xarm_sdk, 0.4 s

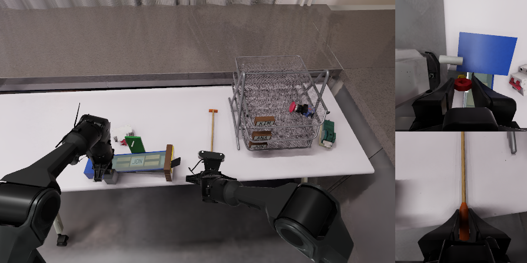R 342 -73 15, 52 -7 -85, -11 -99 1, 15. L 363 276 75, -2 13 -99, 100 1 -2, 29. Camera 7 -2 773, 57 -4 -82, -4 -100 1
right.set_servo_cartesian([342.4, -72.8, 14.9, 179.5, -31.9, -6.2])
right.set_gripper_position(131)
left.set_servo_cartesian([362.8, 275.6, 75.0, -178.8, -7.5, 90.4])
left.set_gripper_position(251)

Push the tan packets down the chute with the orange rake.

right.set_servo_cartesian([342.3, -72.8, 14.9, 179.5, -31.9, -6.2])
right.set_gripper_position(0)
left.set_servo_cartesian([363.8, 278.8, 77.6, -178.6, -8.2, 87.2])
left.set_gripper_position(391)
